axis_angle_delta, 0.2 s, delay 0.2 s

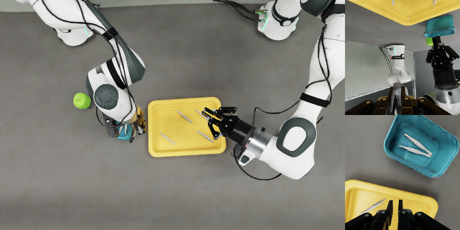R 527 -126 117, -11 12 -99, -94 -34 6, 13. L 538 122 256, -60 -78 -19, 79 -61 0, 16. Camera 838 36 1053, -34 -4 -94, 0 100 -4

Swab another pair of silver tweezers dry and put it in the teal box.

right position: 4.8 9.1 -0.6; rotation: -0.16 -0.02 -0.99 44.0; gripper: 1.3
left position: 0.0 0.0 0.0; rotation: 0.60 0.78 0.18 0.1; gripper: 0.0
